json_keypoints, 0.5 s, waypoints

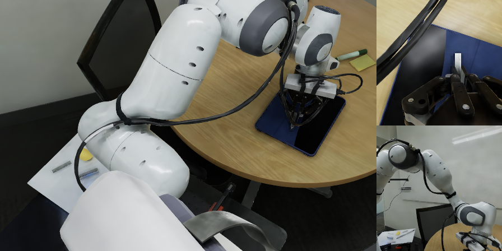R 530 -149 8, -33 -8 -94, -33 94 3, 10. Camera -333 -362 1120, 48 34 -81, 57 -82 0
{"arm": {"points": [570.0, -139.4, 120.5, 534.8, -163.4, 7.2, 524.9, -134.7, 8.3]}}

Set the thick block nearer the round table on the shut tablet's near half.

{"arm": {"points": [573.6, -141.0, 112.5, 538.1, -163.9, -0.3, 531.3, -145.1, -0.2]}}
